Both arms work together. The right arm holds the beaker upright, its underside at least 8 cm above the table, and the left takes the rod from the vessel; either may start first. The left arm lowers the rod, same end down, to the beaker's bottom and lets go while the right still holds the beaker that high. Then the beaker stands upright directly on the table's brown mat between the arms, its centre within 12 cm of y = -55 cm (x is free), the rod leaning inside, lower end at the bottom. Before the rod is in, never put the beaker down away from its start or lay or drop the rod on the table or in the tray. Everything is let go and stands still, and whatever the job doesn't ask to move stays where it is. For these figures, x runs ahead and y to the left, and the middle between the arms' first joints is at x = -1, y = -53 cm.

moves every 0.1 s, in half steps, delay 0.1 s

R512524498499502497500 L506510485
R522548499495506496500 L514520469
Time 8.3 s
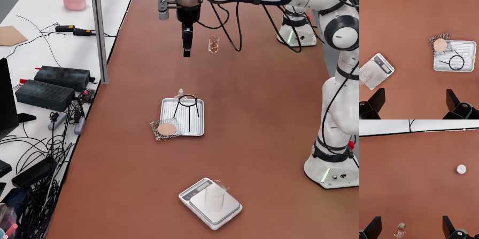C540 R509702801484599504513498599090e638653805 L511690562498600505498495600090e626651545

R534570497490514489500 L523534447502500501500
R543584497484524487500 L534544427504502502500
R542576499482526486500 L541540431506502502500
R543570501480528485500 L549542432508502501500
R542566499480530485500 L552542435510504502500
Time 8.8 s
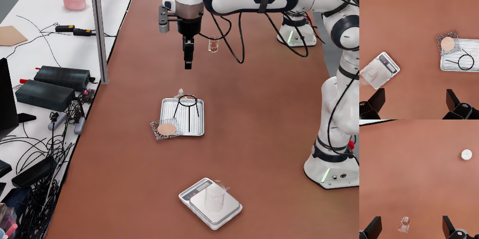C540 R513714800493600499522502598090e638653805 L513697552499600506498494600090e630650543

R540560498480528485500 L550542441511504505500
R540562498480530485500 L550544439511504505500
R541566496479532482500 L551546437511504505500
R540562498479530482500 L548542445511502505500
R540564498479530482500 L547544442511502505500
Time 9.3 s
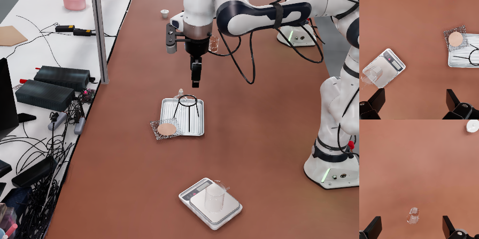C540 R519725800502599489538510592090e637653806 L519705538499600510499490600090e637648542

R541566496480532480500 L547544442511504505500
R539560495480530480500 L544542445511504505500
R541562496480530480500 L544542443511504505500
R542562494478532480500 L545542441511504505500
R541558496480530480500 L540540448511502505500
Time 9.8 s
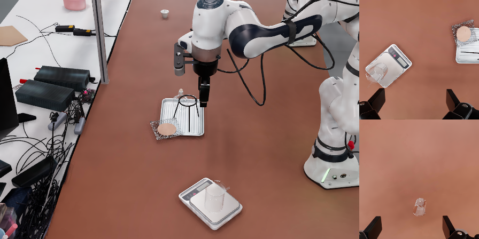C540 R525737800511597476554514583090e635654808 L526713525499599514500486599090e642648540

R541560496480530480500 L541540446511502505460
R542562494480532480500 L542542444513502506460
R538556493482530481500 L538538447510504507460
R538558493480532480500 L539540445510504507469
R536560492480532480500 L539542445510504507479
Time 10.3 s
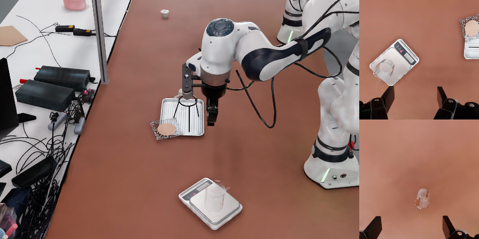C540 R531749799518591463569515571090e633655809 L532722511499598519501481598062e644648538

R534558493481532483500 L537538451511502505489
R534560493482532481500 L536542448513502506500
R534562493482534481500 L535544445513502506500
R532558492481532483500 L529544449510502507500
R532560492482532481500 L528550447511502505500
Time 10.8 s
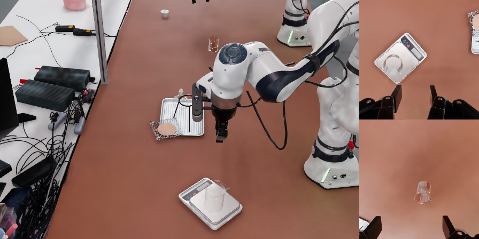C540 R537760798521584450581513557090e630656811 L539730499498597524502476597045e645648537

R533562490482534481500 L526554446511504505500
R530556491484532482500 L521552450509504504500
R531558489482532481500 L521558450509504504500
R532560488482534481500 L521562450509502504500
R529556489482532481500 L519560456511502505500
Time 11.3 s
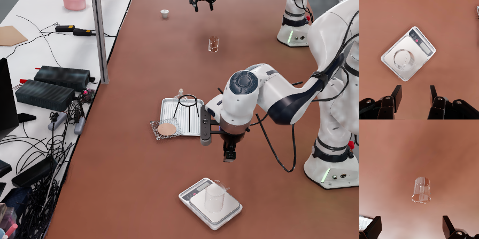C540 R542772796521575437591508541090e627659813 L545740488498596528503472596045e642648534

R531562485484530482500 L517564461509502504500
R529562482487528485500 L513562471507502505500
R528558481490524487500 L510556478507502505500
R525550483491520490500 L508548486505502504500
R519532486492516492500 L504532491505500504500
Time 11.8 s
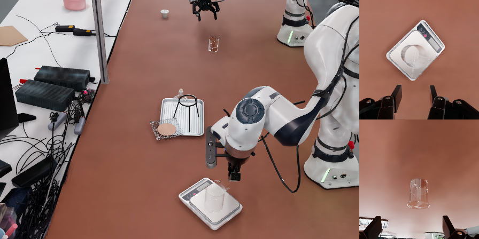C540 R547784794519566428596502527090e622661815 L548752480498595532504468595045e637649531

R513524486495512496500 L501524498
R510518487498508499500 L499520502
R508516486499506502500 L500518504
R509516484 L499516506
R509516484 L499516506
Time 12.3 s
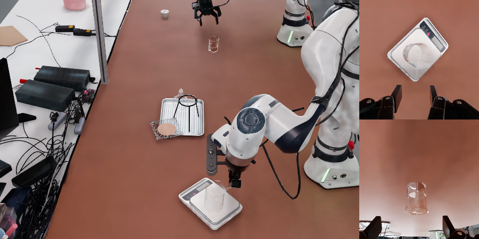C540 R549789792518565426597499523090e620663815 L549757479498595533504468595045e635650530

R509516484 L499514506
R509516484 L499514506
R508514486 L498512506
R507510490 L498508506
R505506493 L498504506
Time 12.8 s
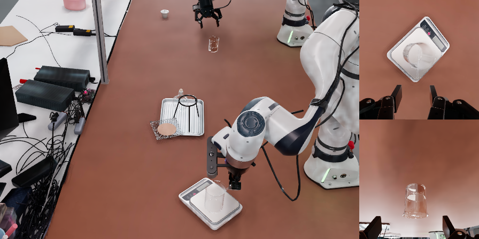C540 R550791790518565426597499523090e620663815 L549759479498595533504467594045e635650529

R504502495 L498502506
R504502495 L498502506
R504500495 L498502506
R504498495 L498500504
R502498494
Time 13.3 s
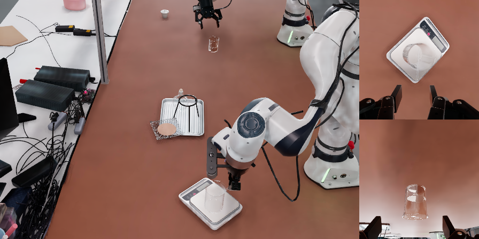C540 R551792790517564426598499522090e620663815 L549760480498594533504467594045e635650529

R502498494
R504498495
R504498495
R503498497
R503498497
R503498497
R503498497
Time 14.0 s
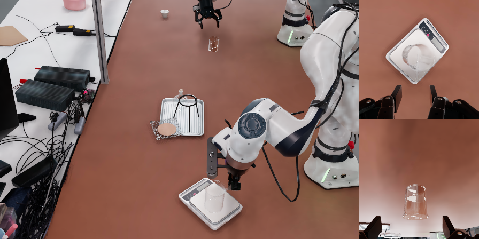C540 R551792789517564426598499522090e620663815 L549760480497594534504467594045e635650529

R503498497
R504498495
R503496497
R503494497
R501492498
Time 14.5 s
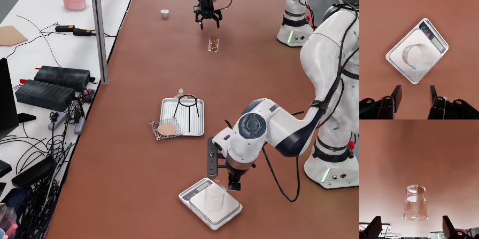C540 R551793789516564425598500521090e620663815 L549760480497594534504466594045e635650529

R501492498
R505504485 L499512506
R508516471 L500526511
R513534449 L498548519
R518546438 L496562524
R514542447 L493554521
R514542454 L492554518
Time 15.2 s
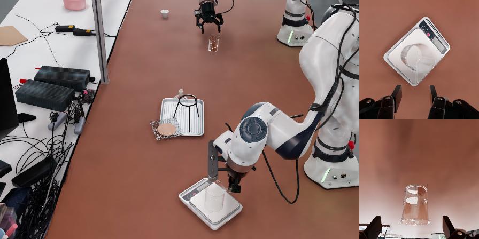C540 R552797782516564425598501521090e619664813 L549765482496594534504466594045e635650529

R508538462 L489550515
R505536467 L490546513
R504532471 L491542511
R503524477 L490534509
R502520481 L491528507
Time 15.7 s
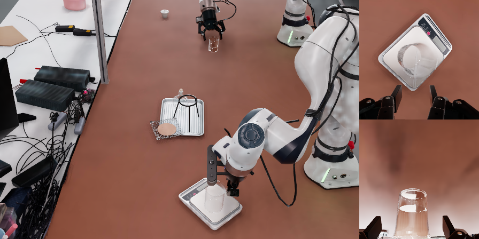C540 R555803775516565425598500521090e616665811 L549773485496594534504466594045e632651529

R500516485 L491524505
R498514484 L491522505
R498516484 L491522505
R501516483 L489524506
R501516483 L489524506
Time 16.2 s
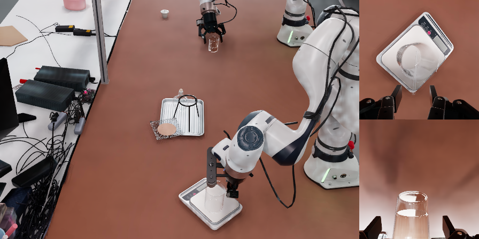C540 R555806772516565425598500521090e615666810 L549776486495594534504466594045e631651529

R501512487 L489520504
R499508493 L490516502
R497506497 L490512502
R496504498 L491510500
R497504497 L491508500
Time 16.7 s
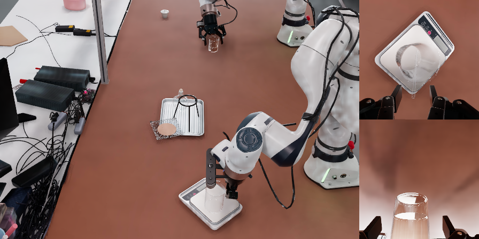C540 R556807770516565425598500521090e614667809 L549777486496594534504466594045e630651529

R497504497 L492506499
R497504497 L492506499
R497504497 L492506499
R497504497 L492504499
R496504498 L492504499
R496502498 L492502499
R496500500 L492502499
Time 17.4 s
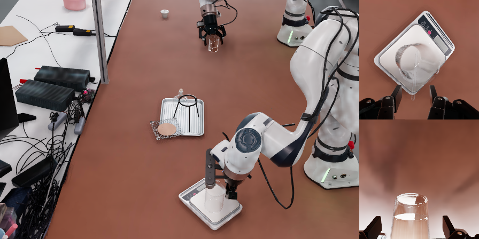C540 R556808770516565425598500521090e614667809 L549778487496594534504466594045e630651529

R496500500 L493502497
R496500500 L493502497
R496500500 L494502498
R496500500 L493502497
R496500500 L493500497
R496500500 L493500497
R496500500 L493500497
R496500500498500499460 L493500497500500500460
R496500500498500499460 L493500497499500502460
R498500499498500499460 L494500498500502500460
R498498499498500499460 L496500498498502499468
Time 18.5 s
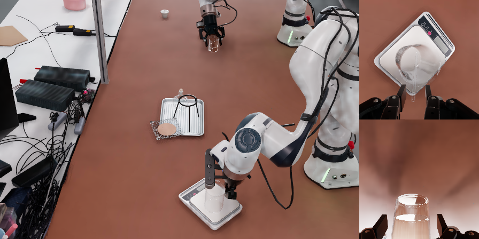C540 R555808770516565425598500521071e614668809 L548778487496594534504467594027e630651528

R498498499498500499460 L496500498498500499478
R498498499498500499460 L496500498498500499489
R500496500498500499460 L499500497500500500495
R500496500498500499460 L499502497501500498495
R500496500498500499460 L499502497501500498495
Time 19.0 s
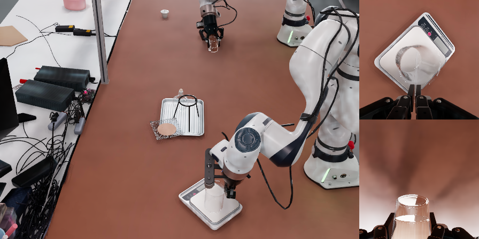C540 R555808770516565425598500521053e614668809 L548778487495594533505467594006e630651529

hold
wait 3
R500486500 L502488496
R500476500 L505474493
R500458500 L510454491
R502444501 L515436487
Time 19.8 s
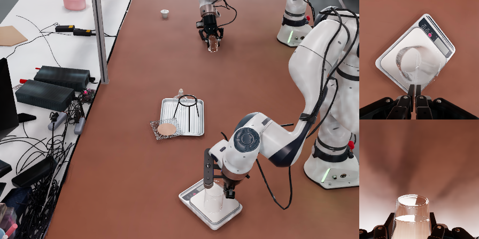C540 R555808770516564425598501521053e614667809 L547777486495594533505467594006e630651528

R506422502 L523410482
R509406504 L530390476
R513390506 L538370473
R519382506 L541358472
R525392507504500495490 L540372474495498496495
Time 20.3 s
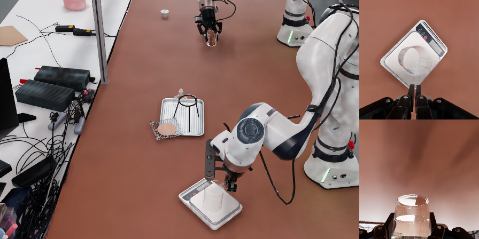C540 R552797769515563424598503521053e619663809 L547763483495593535507465594006e634650529

R529406508504500495490 L537392479495498496495
R532436507505500493490 L532432486496496494495
R532462507505502493490 L529464493496496494495
R532480507505502493490 L526484496497496492495
R529488508503500493490 L525492498497498492495
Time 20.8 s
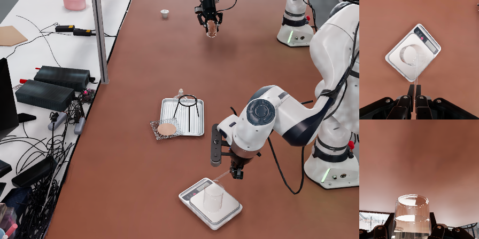C540 R552784769515563424598503521053e627658809 L549747480493594535507466594006e640649531

R527490507504500495490 L523492497497498492495
R525490509504500495490 L523492497496498494495
R523488508 L524492495496498494495
R523488508 L522492494496498494495
R523488508 L522492494496498494495
R523488508 L522492494496498494495
R523488508 L522492494496498494495
R521488507 L522492494496498494495
R519486506 L520492498496496494495
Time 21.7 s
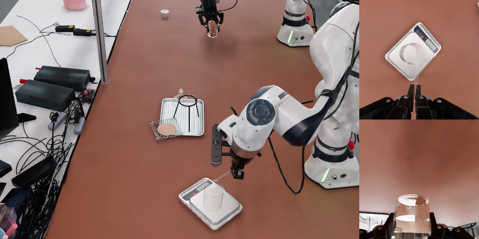C540 R553784769515564424598502521053e628658809 L550747480495594534507466594006e640649531

R514488504 L515492500
R510490502 L510492502
R508494501 L505496504
R508496501 L505498504
R508496501 L505500504
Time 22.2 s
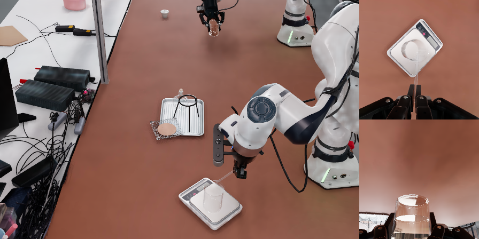C540 R554784770516564425598501521053e629657809 L552746479496594533505467594006e641649532

R508496501 L505500504
R506494502 L505500504
R506494502 L505500504
R506494502 L503500503
R504496500 L502500505
R504496500 L502500505
R504496500 L502502505
R504496500 L502502505
R504496500 L502502505
R504496500 L500502504
R503496499 L501504503
L501502503
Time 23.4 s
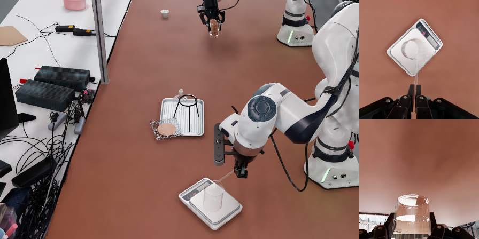C540 R555783770516564425598500521053e630656809 L552746479496594533504467594006e642649532

L501502503
hold
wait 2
R501502494 L501494527
R502502486 L502488551
R501502477 L504480576501496498495
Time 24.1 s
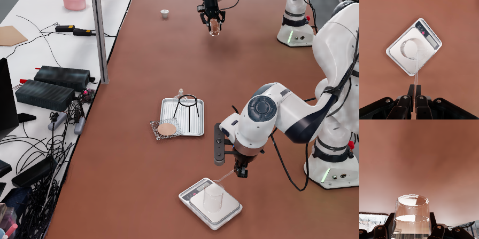C540 R555783770516564425598500521053e630656809 L553746480496594533504467594006e643648532

R500502470 L506474592502494496495
R500500465 L510472598502492496495
R496500470 L509480574499494497495
R495500465 L510482572500490496495
R493502460498506504490 L510484576501486494495
